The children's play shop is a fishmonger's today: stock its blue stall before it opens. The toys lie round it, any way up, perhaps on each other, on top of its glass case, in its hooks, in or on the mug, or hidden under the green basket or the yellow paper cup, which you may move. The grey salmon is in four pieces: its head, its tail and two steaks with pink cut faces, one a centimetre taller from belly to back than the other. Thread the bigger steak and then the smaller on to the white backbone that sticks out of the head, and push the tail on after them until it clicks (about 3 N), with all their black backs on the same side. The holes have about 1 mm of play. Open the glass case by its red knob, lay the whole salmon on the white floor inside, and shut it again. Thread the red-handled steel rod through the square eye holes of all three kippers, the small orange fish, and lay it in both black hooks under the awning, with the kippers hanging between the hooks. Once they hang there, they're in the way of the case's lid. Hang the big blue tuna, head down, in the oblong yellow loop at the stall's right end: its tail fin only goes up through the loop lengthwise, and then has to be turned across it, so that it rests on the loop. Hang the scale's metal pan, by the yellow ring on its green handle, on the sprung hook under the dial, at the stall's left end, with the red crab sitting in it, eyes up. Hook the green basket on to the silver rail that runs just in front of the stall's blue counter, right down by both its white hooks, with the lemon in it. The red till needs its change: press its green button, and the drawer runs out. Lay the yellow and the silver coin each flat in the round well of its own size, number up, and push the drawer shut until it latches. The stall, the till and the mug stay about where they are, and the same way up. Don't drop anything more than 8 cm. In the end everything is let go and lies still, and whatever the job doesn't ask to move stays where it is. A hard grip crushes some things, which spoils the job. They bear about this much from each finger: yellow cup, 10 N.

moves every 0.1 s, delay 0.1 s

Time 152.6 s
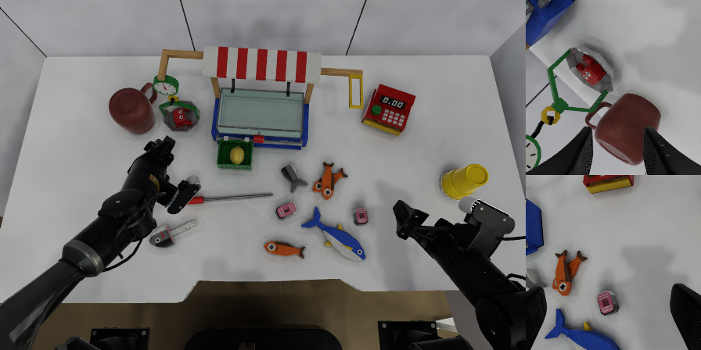C572 R572650280490569571589538476090 L446662314490568572441555440035

R491506496495485493500 L490495476498483480500
R487509493493480491500 L490495476498483480500
R484509492492478490500 L490495476498483480500
R484509492492477490495 L490496476498483479500
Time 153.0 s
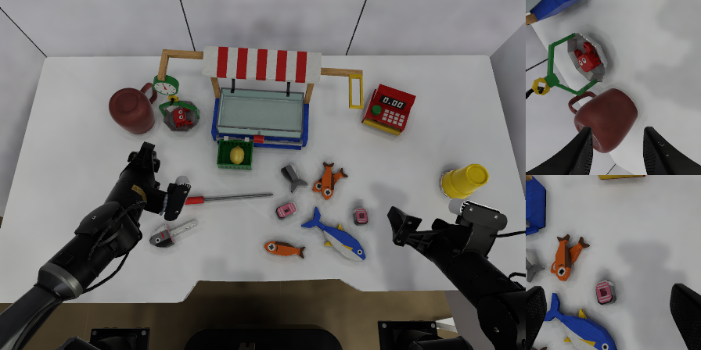C572 R569651277483573566595530490090 L443658307493570571465565433035

R484510492492477489495 L491496477498484479500
R484510491491477489494 L492496477498484479500
R484511491491477490500 L493495478498484479500
R485512492491477489494 L492495478498484479500
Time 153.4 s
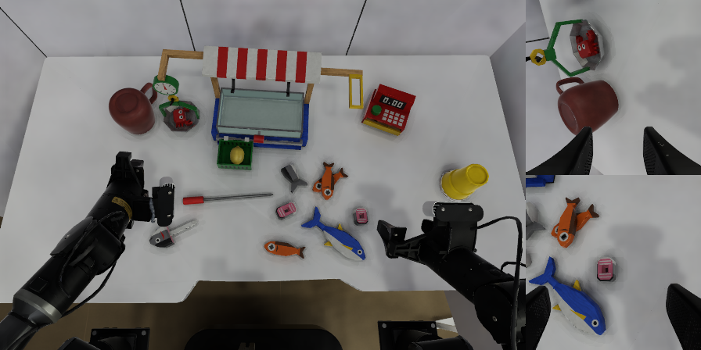C572 R564655275478581554597519512082 L441655301496571570493570429035

R486513492491477489500 L492496477497484479500
R486514492491477490494 L493497477497484479500
R487515492491478489500 L493497477497484478500
R487517493491478489494 L493496477498484478500
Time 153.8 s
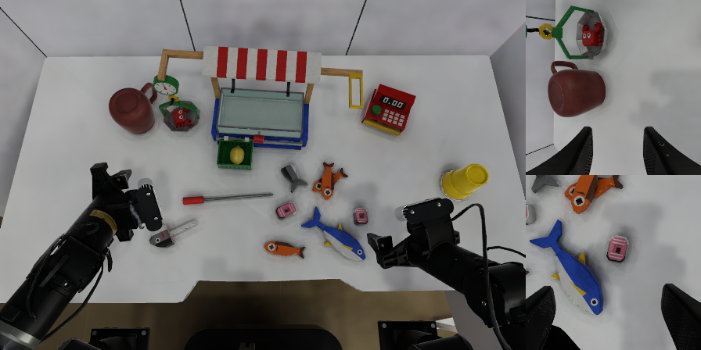C572 R560659272475588541593511534075 L438653294501571570520568430035

R487518494491478488500 L494497476498484478500
R488520494491477488500 L494497476498484479500
R488521495491478488500 L494498476497484479500
R488523495491479489500 L494499477497485479500
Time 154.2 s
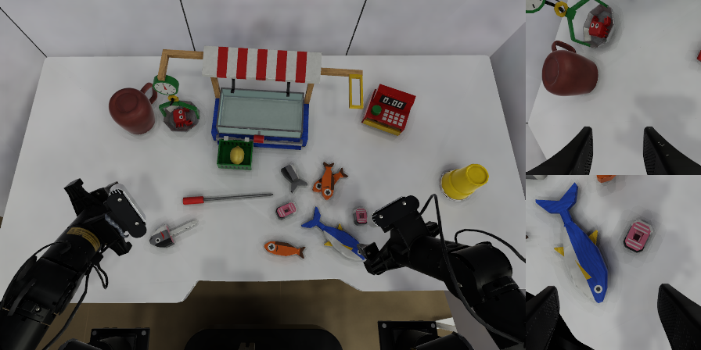C572 R556666269478594525583505555071 L436650287504571571547561436035

R490521496493481490500 L495500479497487481500
R492517497494484492500 L497501482498490485500
R493514499495487493500 L498502485498492488500
R494512500497490494500 L499502488498493490500
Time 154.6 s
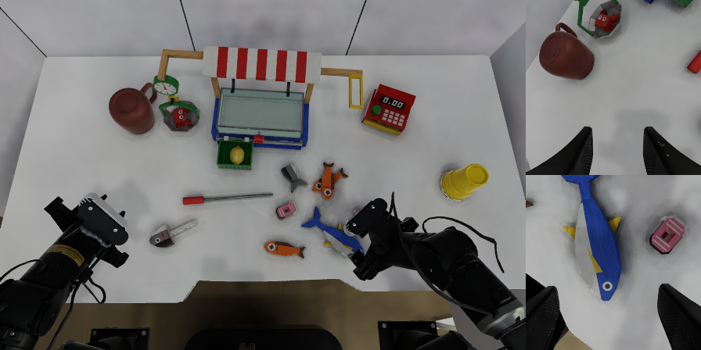C572 R553673268483597514572503569071 L434649282507570571564551443035

R495510501497492495500 L500503489498494491500
R496508501498493496500 L500503491498495492500
R496508502498493497500 L500503491498496493500
R495507502499493497500 L500503491498496493500
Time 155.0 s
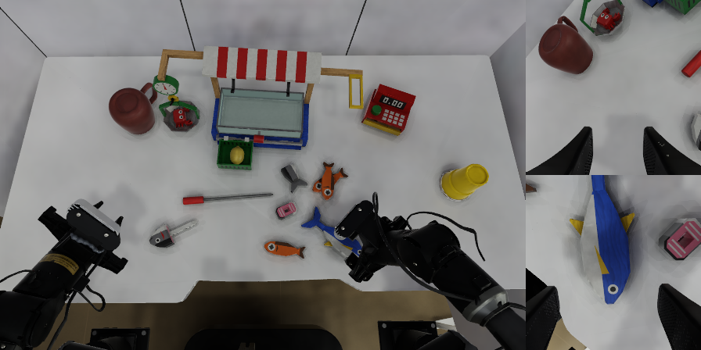C572 R552676267486599509567503574071 L433648280508570571571546447035

R495507503499493497500 L500503491499496494500
R496505503500495497500 L500504493499498496500
R498502504500497498500 L501504496499499497500
R499500504 L502504497
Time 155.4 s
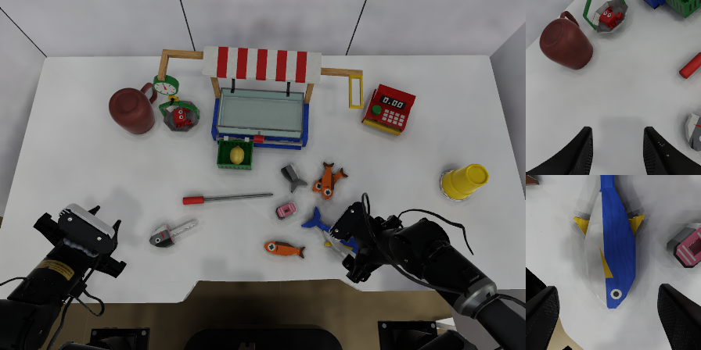C572 R551678266488599507563502577071 L433648278509569571575543449035

R499500503 L502503498
R499500503 L502503498
R499500503 L502502498
R499500502 L501501499
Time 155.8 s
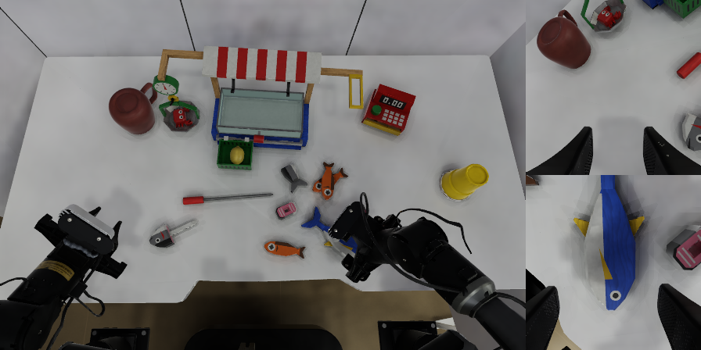C572 R551678267488599507563502578071 L433649278510570571575542449035

hold
hold
hold
hold
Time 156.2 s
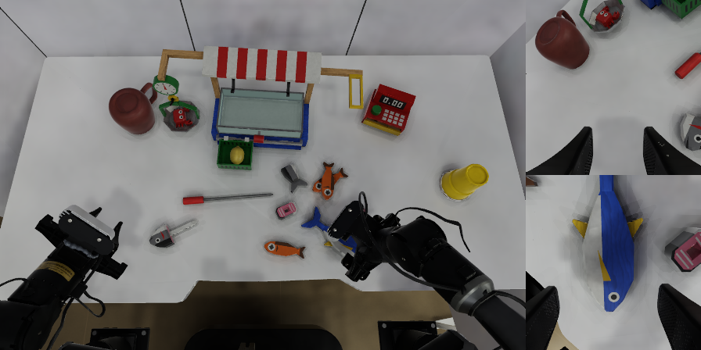C572 R551678267489599507563502578071 L434649277510570571575541449035

R499509502
R498516502501499501500
R498516502
R499517499
R500516497
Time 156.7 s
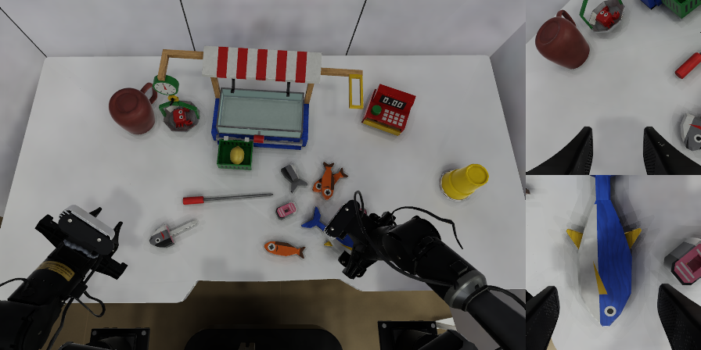C572 R550681269488599509562500579071 L433649277510570571575541449035

R500516497
R500514496
R500512496
R500511496
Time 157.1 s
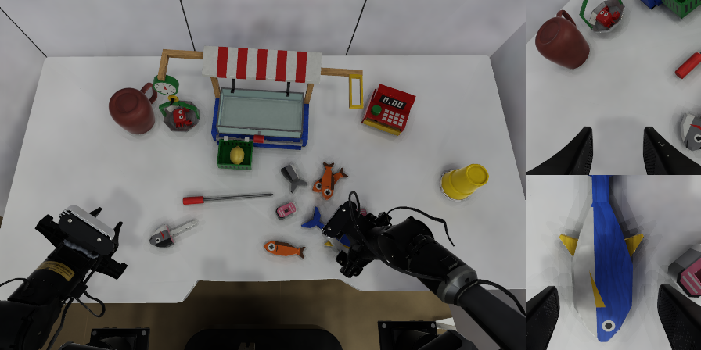C572 R549685270488599510562500579071 L433649277510570571575541449035

R501512496
R501512495
R501510495
R501506495
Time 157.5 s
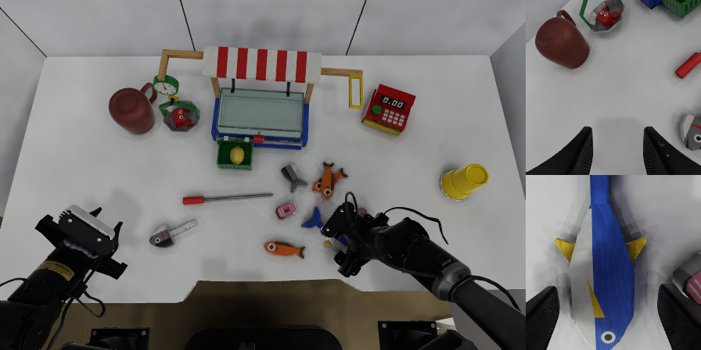C572 R549688270488599510562500579071 L433649277510570571575541449035

R501504495
R501504494
R501504494
R502504494498501500495
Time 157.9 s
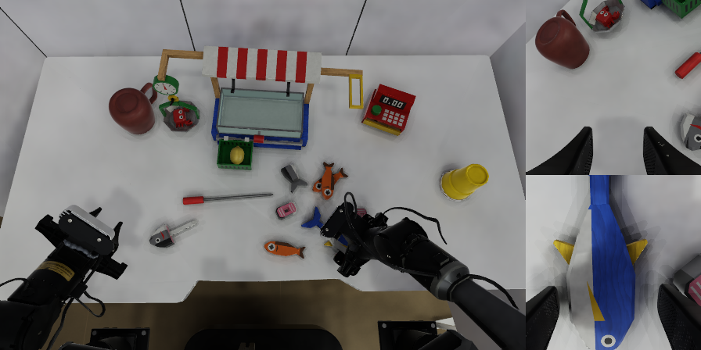C572 R549688270488599510562500579071 L433649277510570571575541449035

R502503495498501500495
R501501497499501500490
R500501498500500500490
R500500499500500500490
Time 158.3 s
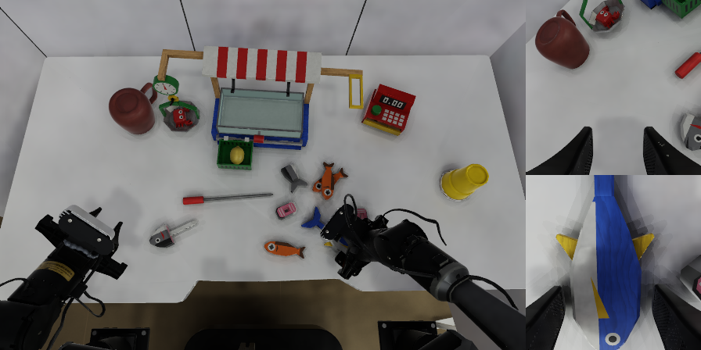C572 R550689269488599508562501579058 L433649277510570571575541449035

R500500500500500500490
R500499501500500500490
R500499501500500500490
R500499501500500500490
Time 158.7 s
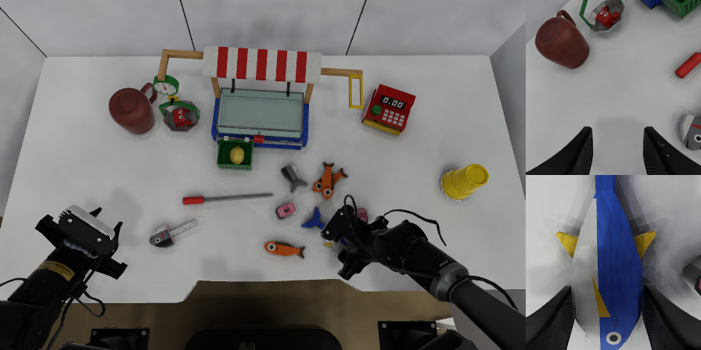C572 R550689268488599508562501579046 L433649277510570571575541449035

R499499501500500500490
R499499500500500500495
R500499500500500500495
R500499501500500500495
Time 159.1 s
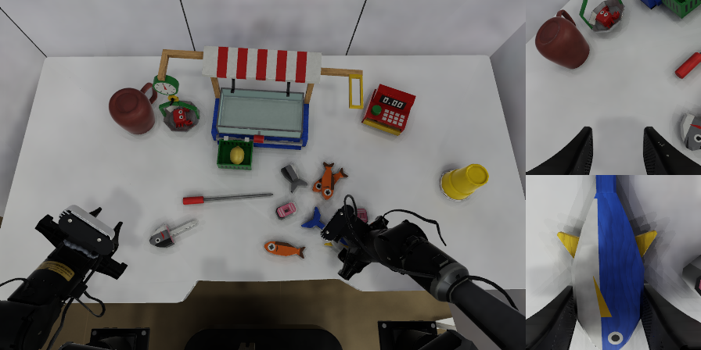C572 R550689268488599508562501579044 L433649277510570571575541449035

R500500501500500500505
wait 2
L500496509503504506500
L501492518507509512500
L501486525511512517500
L503483530513514520500
L506483530513515520500
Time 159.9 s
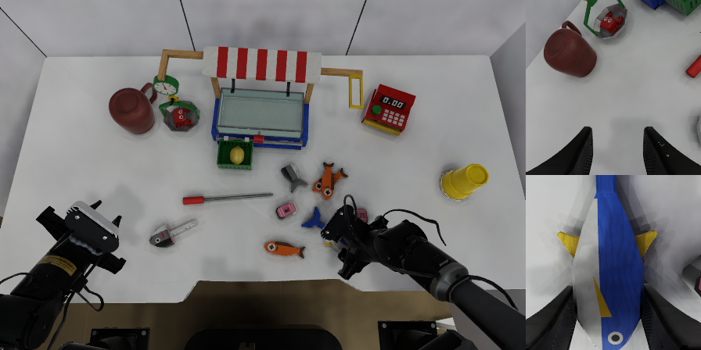C572 R550689269488599508562501579044 L433647282507566575563555445035

L508483529513515519500
L511484527513516519500
L513485526513517518500
R500490499 L516486524513517518500
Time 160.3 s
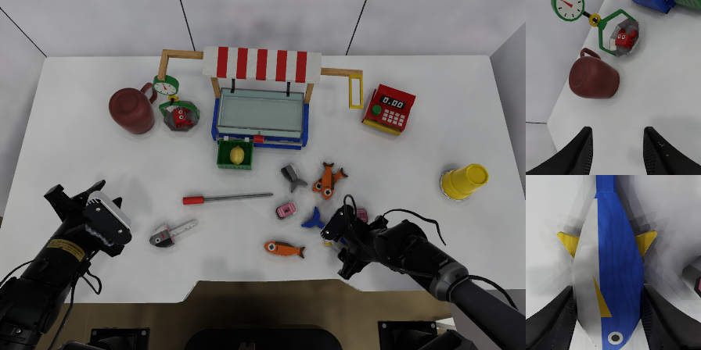C572 R550689269488599508562501579044 L435643290507558581541572445035

R501481499 L518487523512518518500
R505479507506496498500 L521488521512518517500
R508482515512491495500 L523489520512519517500
R509486522517487493500 L526491517512519516500
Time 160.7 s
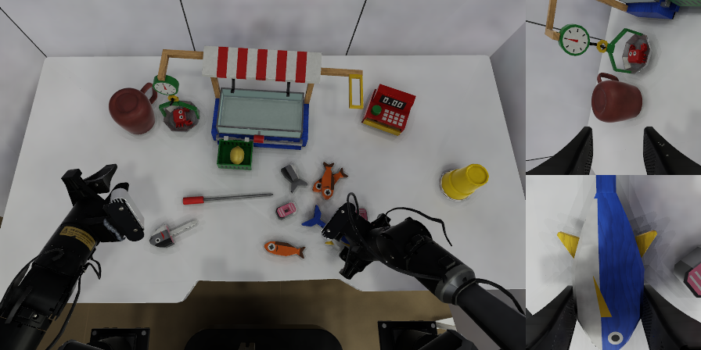C572 R550685270489599510559498580044 L440641297512551585515584448035

R508486527520485493500 L528492515512520516500
R504485529522484494500 L531495512511520515500
R501485528522483494500 L533497510510521514500
R498487525520482494500 L534500507509521513500
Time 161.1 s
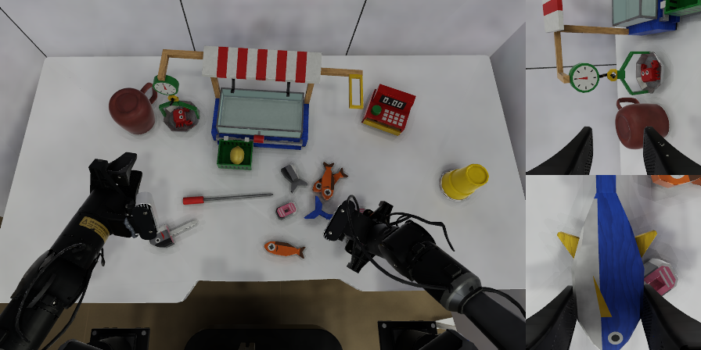C572 R552681278493595529543477587044 L447640301521545587489589456035

R496488522519482495500 L536502505509522513500
R493488519519482496500 L537504502508522513500
R489488517518481497500 L539506500508523513500
R485488515517480497500 L539508497508523512504
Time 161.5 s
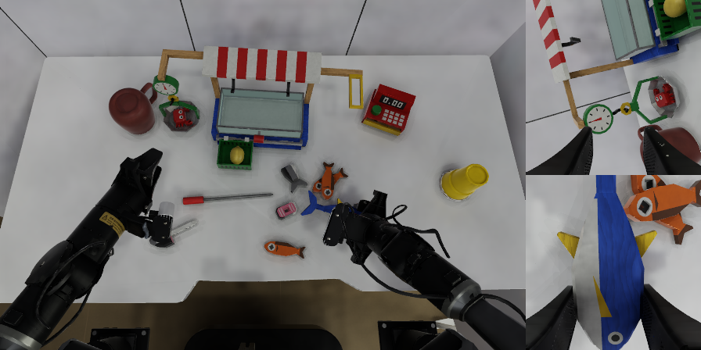C572 R551678285491589545523458588044 L458642302534543584467589468035

R483488513517479498500 L540510494508524511500
R480489508516478499500 L540512491507524510500
R477490505515477499500 L540514488506524510500
R474492501513477499500 L540516485505525511500
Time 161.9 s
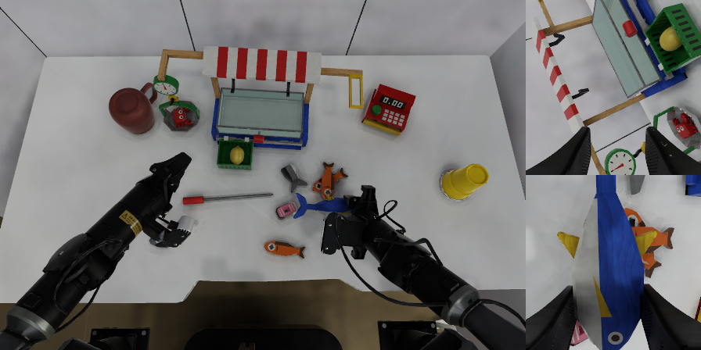C572 R546676289484582554504446584044 L468644301547541578453587483038

R473493498512477500500 L540518483505525510500
R472495493510476500500 L540519480504526509500
R471497489509475500500 L540519478504526508500
R471499485508475500500 L538520475504526507500
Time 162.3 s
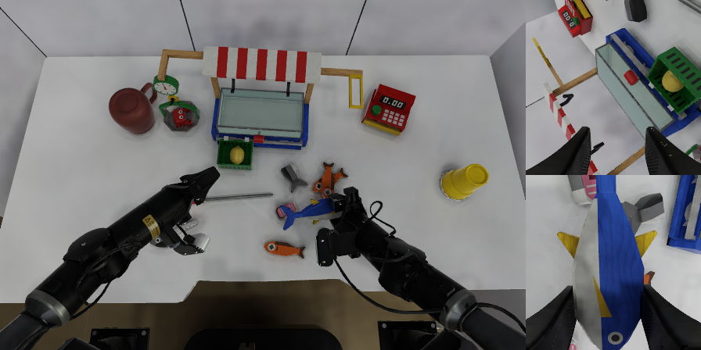C572 R538674289471576558483436575044 L479650297561544565441581501038

R471501482507474500500 L538520473504526507500
R472503478506474500500 L536521471503526507500
R473505475505474500500 L535522469502527506500
R481505481503482500500 L525514478502519504500
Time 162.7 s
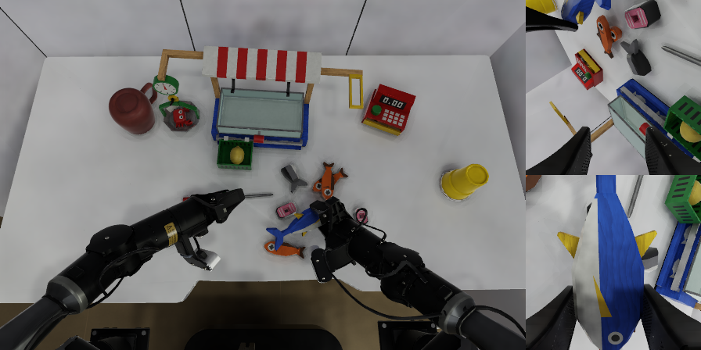C572 R529674283454572552461431560044 L492658288574549546437575522038

R482506479502482500500 L524513477502519503500
R482507476501481500500 L526514474502521503500
R485506479501484500500 L521512478502517503500
R491504485500490500500 L520512476501517502500
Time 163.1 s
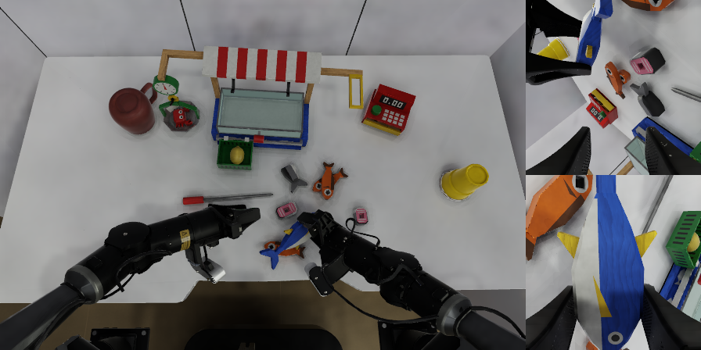C572 R523676278445571545448429549044 L499663281580551531440572535038

R496503491499496501500 L519512477501517502500
R498502493 L519513476501518502500
R498502494 L514509482501513501500
R499502494 L512507485501511501500
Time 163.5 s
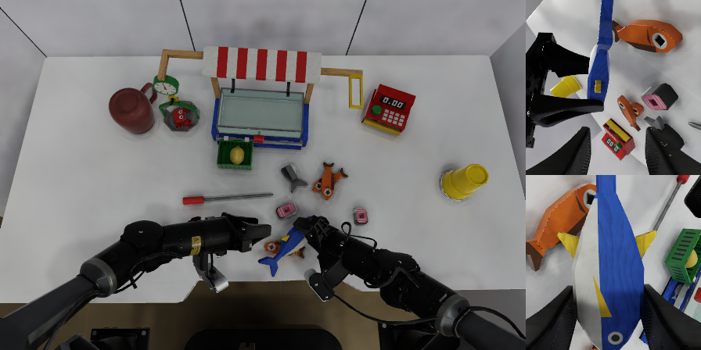C572 R523676277444571544447429547044 L503667275583553519444570544038

R499501495 L511506486500510501500
R499501497 L510506485500510501500
L509506486500509500500
L509505488500508500500
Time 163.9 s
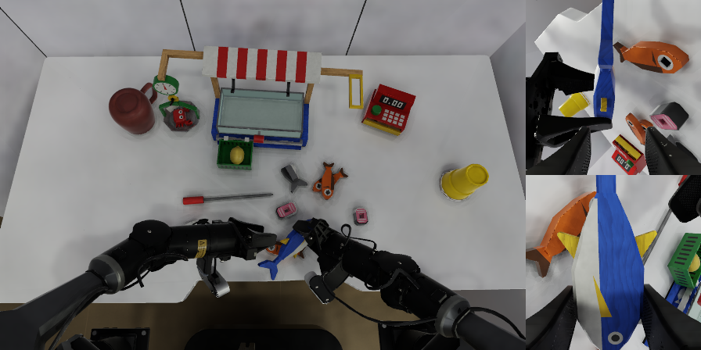C572 R523676276443571542447430548044 L506669271583554513447570549038

L508505489500508500500
L508504490500507500500
L508504489500507500500
L507503491500506500500
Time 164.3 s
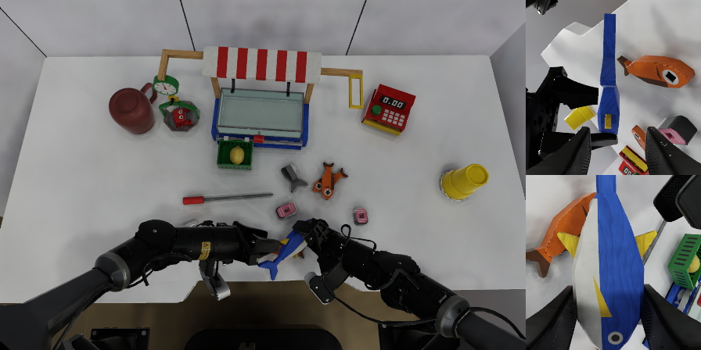C572 R522676276443571542447430547044 L507670269584554508450569552038

L505502493500505500500
L504501495500504500500
L504500496500503500500
L504500496
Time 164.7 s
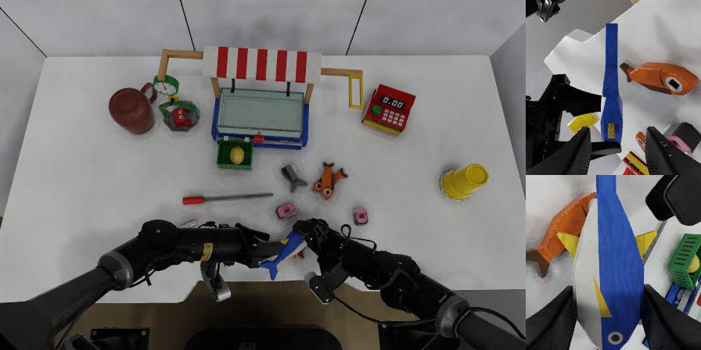C572 R522676276443571542447430548044 L508670268583555506451569553038

L503500496
L502500497
L501500498
hold
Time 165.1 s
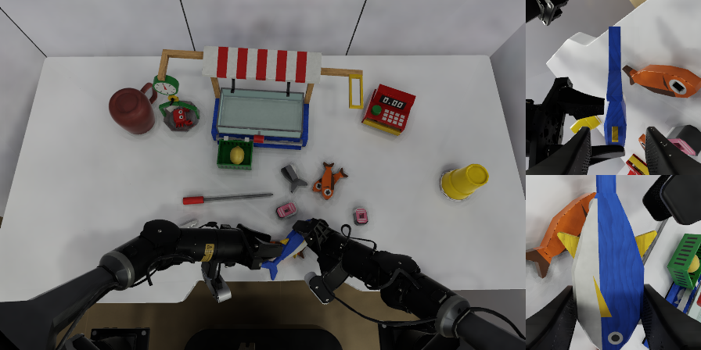C572 R522676276443571542447430548044 L508670267584555505452569554038

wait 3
L508504500
L514508500
L513507501
L511507504
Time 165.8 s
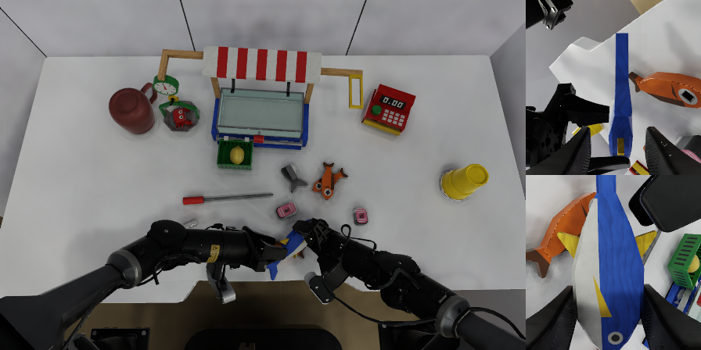C572 R522676276443571542447430548044 L512672266584554503453570554038

L510507504
L510508504
L509507504
L505504505
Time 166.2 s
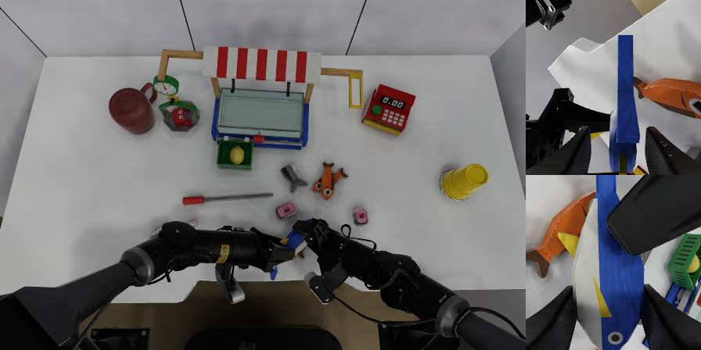C572 R522676276443571542447430548044 L515674266584554503453570554038

L504504505
L505504504
L506505504
L506505504
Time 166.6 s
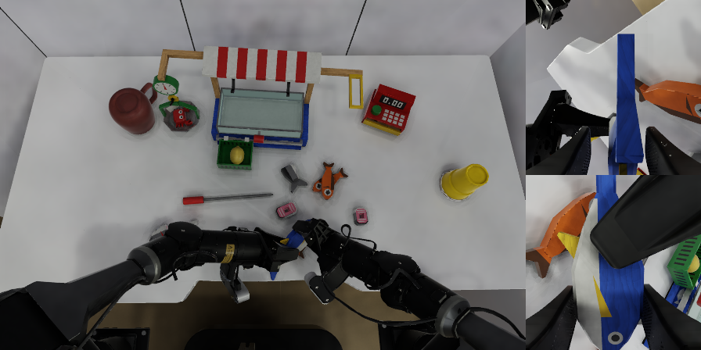C572 R522676276443571542447430548044 L517676266584554503453570554038

L504504504
L501502504
L500501504
L499501504
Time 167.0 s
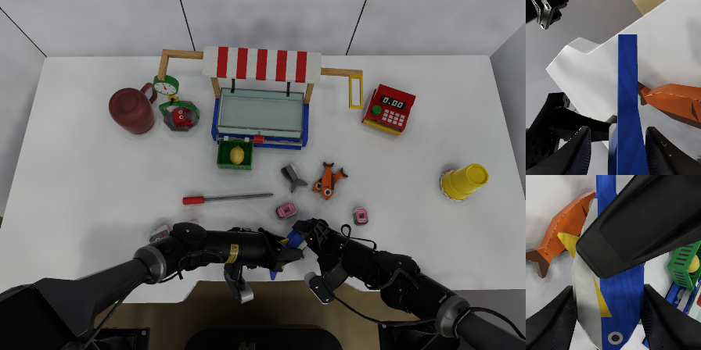C572 R522676276443571542447430548044 L518676266584554503453570554038

L499501504501498500495
L499501504501498500495
L499501503501499500490
L499502501501499501490
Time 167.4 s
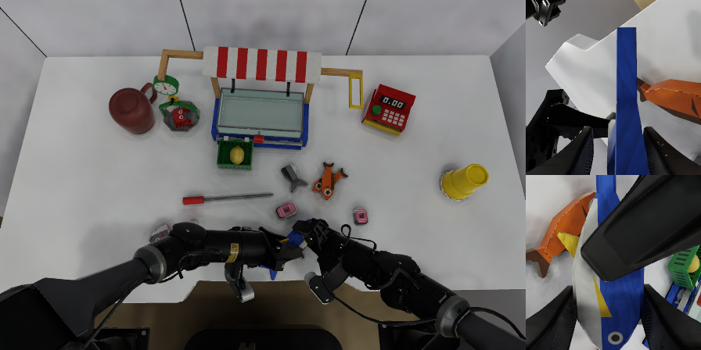C572 R522676276443571542447430548044 L519676267584554504453570554031

L499502500500500501490
L499501500500500500490
L499500499500500500490
L500500499500500500490
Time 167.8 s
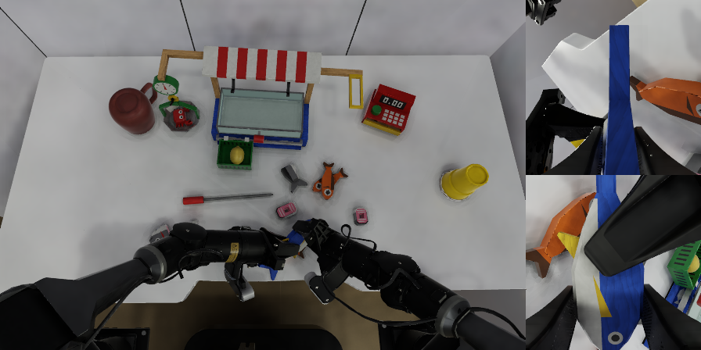C572 R522676276443571542447430548044 L518677268584555505452569554020

L500500499500500500495
L500500499500500500495
L500500499500500500495
L500500499500500500505
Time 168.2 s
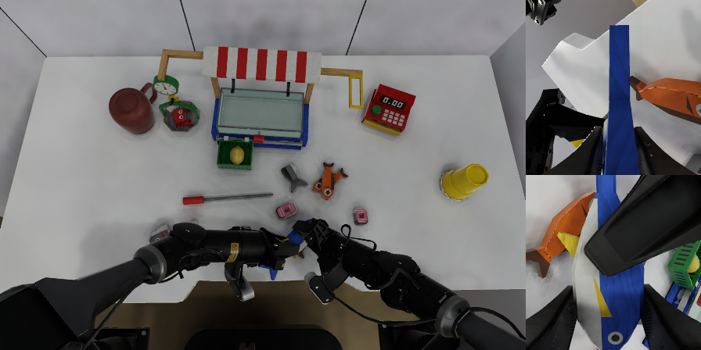C572 R522676276443571542447430548044 L518677268584554505452569554020

hold
hold
R500500500500500500514
R500500500500500500512
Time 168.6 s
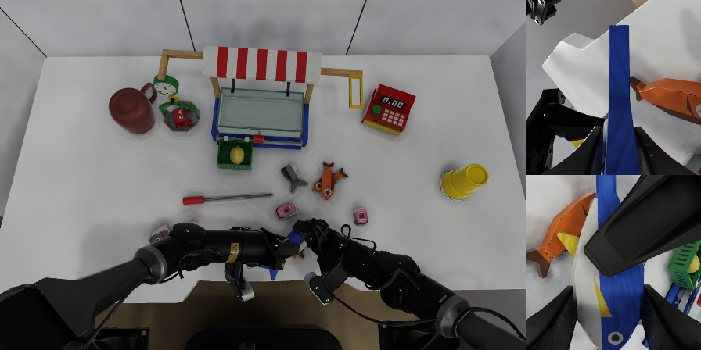C572 R522676276443571542447430547049 L518677267584555505452569554020

R500500500500500500507
hold
L500498501
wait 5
R504497498
R507495497
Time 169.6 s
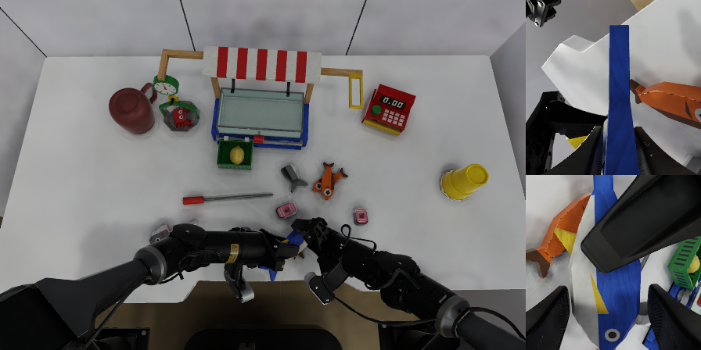C572 R522676276443570542448429548056 L518677267583555505451569554020

R509493494
R510494494
R514489491502500501500
R518484488503500504500
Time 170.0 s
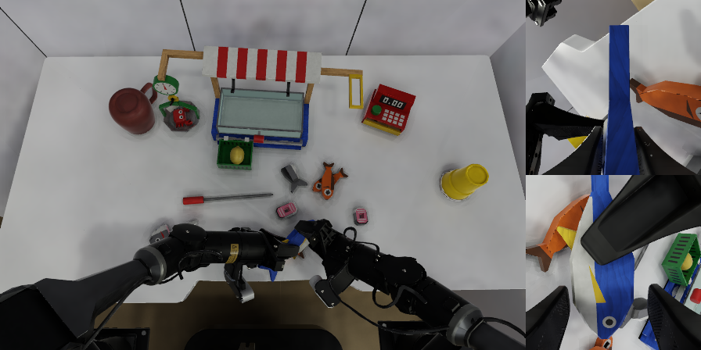C572 R525672274442569543448428546056 L518677267584555505452569554020

R519492479500502508500 L497496502493497499500
R518503470496504512500 L494492503486494498500
R514511467493506516500 L492488503480492497500
R510511468492508519500 L492486502478492496500
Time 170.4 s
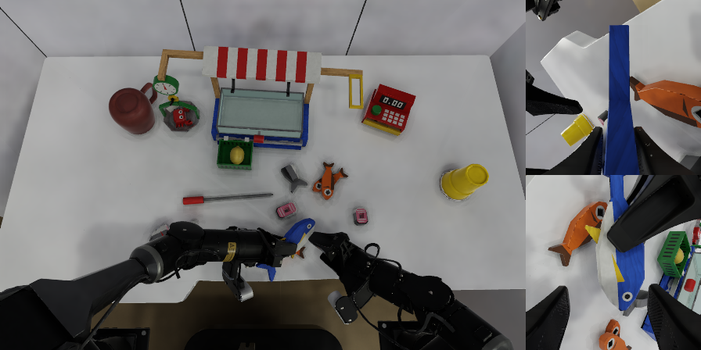C572 R531671265435563543459424550056 L516675268584554504449575542020

R504504477493508519495 L492486501477492496500
R500499484495508518495 L491486500477492496500
R494487497498508518493 L491487500477492497500
R491478506500508519500 L491488501477492497500
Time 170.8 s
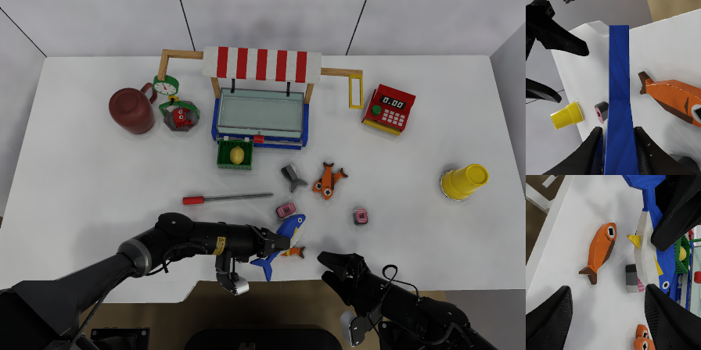C572 R532672259428554545478422558050 L513672269586552500449584520020

R488474512499509520494 L491489501477492497500
R486475513498510521500 L491489501477492497500
R487485514494511519495 L492490501477492497500
R488495516491513517500 L492490501477492497500
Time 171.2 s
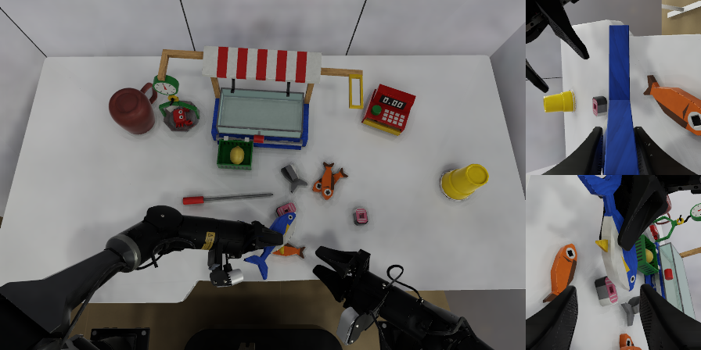C572 R526663262422535552505420560042 L509669270587548496451587489020

R491511516489514511500 L491491501477492497500
R493521515489515507500 L491492501477492497500
R492520517492514503500 L491493501477492497500
R488513518496512502500 L491494500477492497500
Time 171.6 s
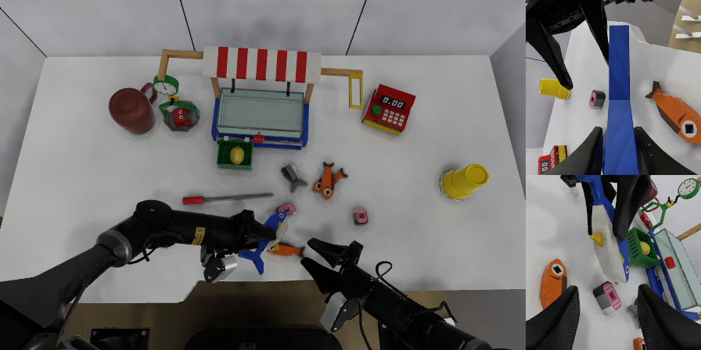C572 R523669266427535559522431569041 L506666271589544494457582463020

R484507517500510502500 L493496499481494497500
R482502515502507502500 L495498498486496498500
R483501513503506501500 L496499497489498499500
R486501510502504501500 L497501497491498499500
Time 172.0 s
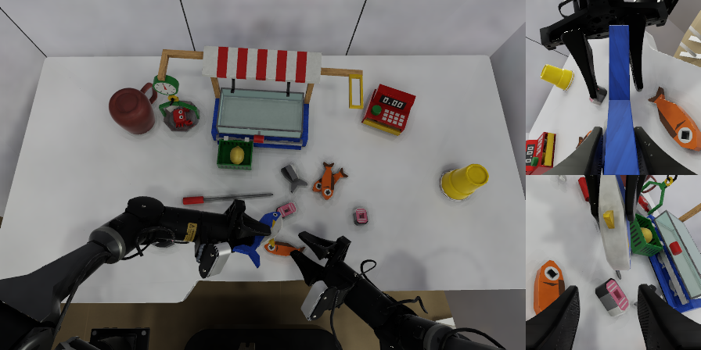C572 R518671270433535565530432567041 L504665272591541494462576448020

R488501508502503500500 L497501497493499499500
R490501507502503500500 L498501497494499499500
R490501506502503500500 L498501497494499499500
R490501506502503500500 L498502496494499499500
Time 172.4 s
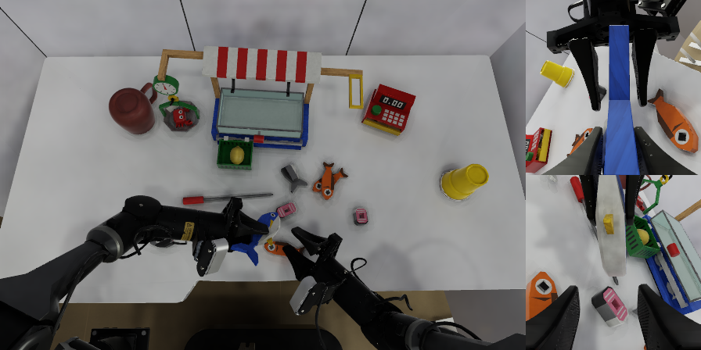C572 R515671272435533568532431565041 L503664272591540493464574443020

R490501506502503500500 L498502496494499499500
R492501505 L499502496495500499500
R495500503 L500502497496500500500
R497500502 L500502497497500500500
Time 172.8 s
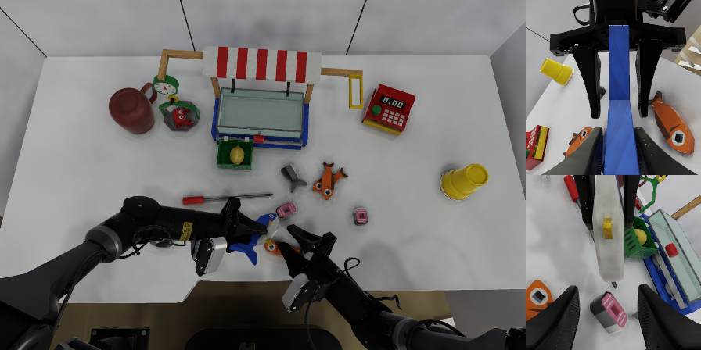C572 R514672273437533570534430563041 L503664272592540493464572441020

R497500501 L500502497
R497500501 L500502497
R497500501 L500501498
R497500501
